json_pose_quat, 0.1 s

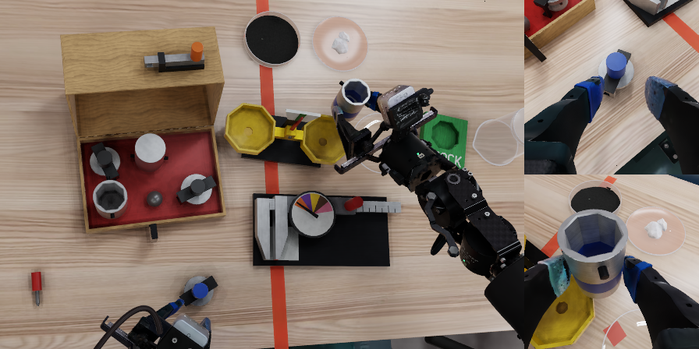R 417 -91 83, 76 44 -48, 50 -86 1, 40. L 137 132 59, 65 -49 -57, -60 -80 0, 34. Camera 152 207 873, 20 -20 -96, -4 -98 20
{"right": {"position": [0.417, -0.091, 0.083], "rotation": [0.130, -0.830, -0.225, -0.494], "gripper": 0.040}, "left": {"position": [0.137, 0.132, 0.059], "rotation": [0.147, 0.841, -0.282, 0.437], "gripper": 0.034}}

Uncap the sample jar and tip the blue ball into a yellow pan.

{"right": {"gripper": 0.000}, "left": {"position": [0.137, 0.134, 0.060], "rotation": [0.145, 0.842, -0.278, 0.439], "gripper": 0.035}}
